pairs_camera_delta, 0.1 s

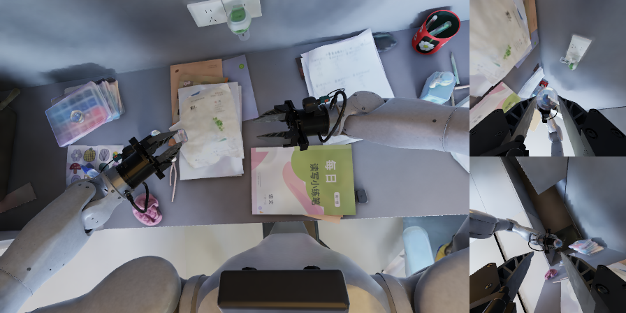R 57 -64 640, -99 12 -8, -15 -79 60, 47. L -137 -41 682, 77 -59 24, -21 -59 -78, 37. Camera 876, -19 -13 -97

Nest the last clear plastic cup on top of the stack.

R: position x=+27 y=-2 z=+6 rotation rx=-0.1 ry=+0.3 rz=+0.4 grip=+1 | L: position x=-51 y=-10 z=+18 rotation rx=-3.6 ry=-10.8 rz=+1.7 grip=-3
